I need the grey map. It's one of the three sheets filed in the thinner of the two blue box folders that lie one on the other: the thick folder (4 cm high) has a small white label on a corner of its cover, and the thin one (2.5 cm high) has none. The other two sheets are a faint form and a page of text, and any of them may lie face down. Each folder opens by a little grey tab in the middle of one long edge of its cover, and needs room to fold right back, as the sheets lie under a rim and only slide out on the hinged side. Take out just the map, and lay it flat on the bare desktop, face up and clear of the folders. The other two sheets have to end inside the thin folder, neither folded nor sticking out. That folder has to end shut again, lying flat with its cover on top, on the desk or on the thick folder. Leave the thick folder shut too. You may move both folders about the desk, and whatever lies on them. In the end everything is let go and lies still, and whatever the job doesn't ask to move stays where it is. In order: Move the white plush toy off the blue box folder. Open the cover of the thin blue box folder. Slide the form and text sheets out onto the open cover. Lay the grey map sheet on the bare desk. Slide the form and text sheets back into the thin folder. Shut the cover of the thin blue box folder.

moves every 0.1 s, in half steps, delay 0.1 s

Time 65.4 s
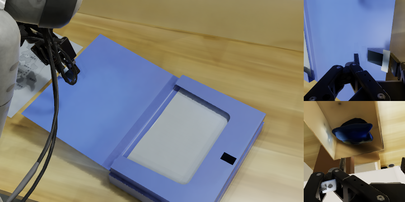C553 R614648304524589538416499555087e519600189 L452720437549581468431558543050e452592368

L513426485
L518430481
L521432479
L527436477
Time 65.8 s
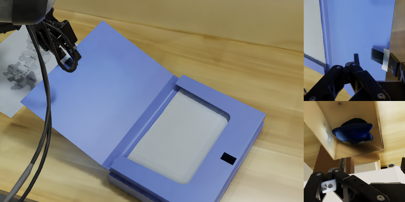C553 R614648304524589538416499555087e519600189 L455707435549581468432559543050e446584360

L531438475
L536438473
L540438471501500502500
L551432462505500506500
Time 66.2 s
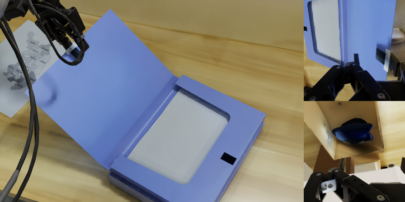C553 R614648304524589538416499555087e519600189 L463692430549581468431558543050e431578347

L563426454508500512500
L565438453512500517500
L553460461511500519500
L550476464511500519500
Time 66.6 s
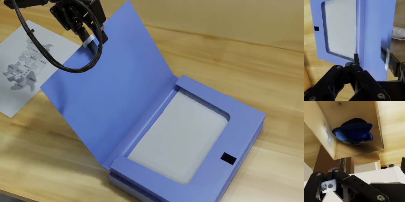C553 R614648304524589538416499555087e519600189 L475679422540588474426548547050e412575335

L533482476508500512500
L532484475510500513500
L539490469513500520500
L555486462515500524500
